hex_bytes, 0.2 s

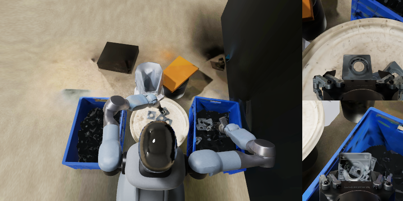R 540 1401 535, -20 87 46, 92 0 39, 77. L 135 1407 680, 39 91 14, 49 -7 -87, 101. Camera 1471, 2 87 48, 100 -2 0

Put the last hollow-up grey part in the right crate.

7E68287FE800800800A8E83080181880780080904C
